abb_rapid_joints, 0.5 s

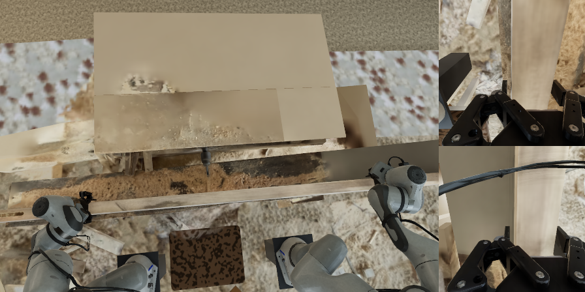R joints 38 -44 -91 -139 -58 124 -100, 285 -762 141, 0 -3 -100, -100 2 0, 68. L joints 19 -17 12 -161 -3 141 125, 310 544 142, 0 -12 -99, 100 -2 0, 67. Camera 222 -21 1489, 23 -3 -97, -11 -99 1
T_ROB_R: MoveAbsJ [37.9,-43.9,-90.6,-138.8,-58.3,124.0,-100.3], vmax, fine, tool0;
T_ROB_R: g_MoveTo 67.7;
T_ROB_L: MoveAbsJ [18.9,-17.1,12.2,-161.3,-3.4,141.0,125.3], vmax, fine, tool0;
T_ROB_L: g_MoveTo 67.3;

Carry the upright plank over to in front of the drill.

T_ROB_R: MoveAbsJ [40.2,-45.3,-93.3,-135.3,-56.8,122.4,-103.7], vmax, fine, tool0;
T_ROB_R: g_MoveTo 67.6;
T_ROB_L: MoveAbsJ [19.8,-15.4,13.3,-159.9,-2.7,141.5,126.8], vmax, fine, tool0;
T_ROB_L: g_MoveTo 68.2;
